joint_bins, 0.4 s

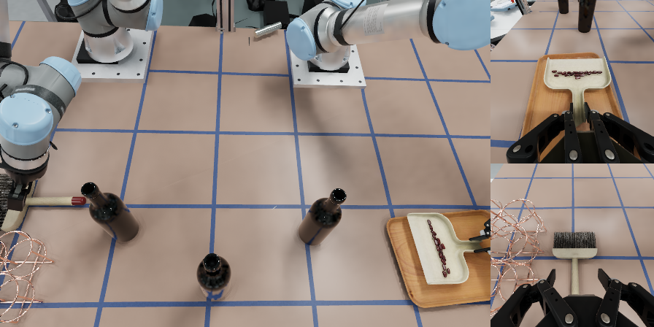R joints 82 -71 113 -139 -118 80, 548 -442 98, 1 -48 -88, -100 0 -1, 87. L joints -46 -142 -61 -94 63 138, 666 657 43, 2 -60 -80, -100 -3 0, 26. Camera 872 47 801, -49 4 -87, 1 100 4

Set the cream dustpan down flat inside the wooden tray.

128 128 128 128 128 128 254 129 126 132 127 127 126 0
